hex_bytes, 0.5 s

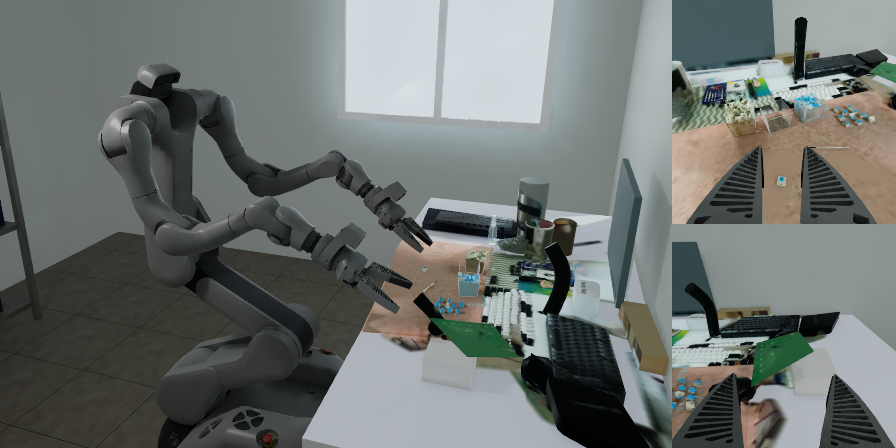R 158 667 1320, 85 44 -30, -34 1 -94, 119. L 275 718 1779, 68 56 -47, -57 1 -82, 52. Base. Camera 809, 0 34 94, 100 0 0

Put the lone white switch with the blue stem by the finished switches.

8008008008008008000296B77907C971874989AAEC800800800
